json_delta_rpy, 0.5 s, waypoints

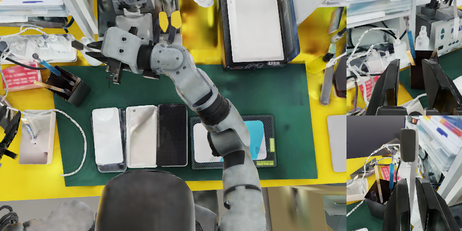R 333 137 234, 19 94 -28, 98 -18 5, 8. L 210 303 186, 91 -36 -19, -38 -92 -7, 25. Camera 134 -5 854, 12 -3 -99, 3 -100 3

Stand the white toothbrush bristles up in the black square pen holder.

{"right": {"position": {"x": -7.3, "y": 33.1, "z": 21.5}, "rotation": {"roll": 8.0, "pitch": -1.3, "yaw": -1.1}, "grip": 0.00}, "left": {"position": {"x": -0.1, "y": -0.1, "z": 0.1}, "rotation": {"roll": 0.1, "pitch": 0.1, "yaw": 0.1}, "grip": 0.31}}
